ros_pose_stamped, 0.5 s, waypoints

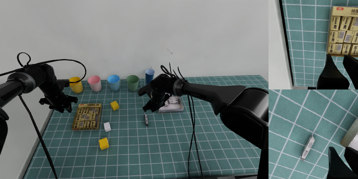R 369 -73 61, 13 -4 -99, 48 -87 10, 24. L 336 352 122, 1 1 -100, 4 -100 -1, 28. Camera 25 49 603, 66 -3 -75, -3 -100 1
right_pose: {position: {x: 0.3687, y: -0.0729, z: 0.0606}, orientation: {x: 0.966, y: 0.249, z: 0.058, w: 0.038}}
right_gripper: {position: 0.0237}
left_pose: {position: {x: 0.3359, y: 0.3517, z: 0.1223}, orientation: {x: -1.000, y: -0.018, z: -0.003, w: 0.004}}
left_gripper: {position: 0.0282}

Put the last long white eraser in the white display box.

right_pose: {position: {x: 0.3354, y: -0.0324, z: 0.0623}, orientation: {x: 1.000, y: 0.018, z: 0.008, w: -0.004}}
right_gripper: {position: 0.0228}
left_pose: {position: {x: 0.3359, y: 0.3515, z: 0.1221}, orientation: {x: -1.000, y: -0.017, z: -0.002, w: 0.005}}
left_gripper: {position: 0.0275}
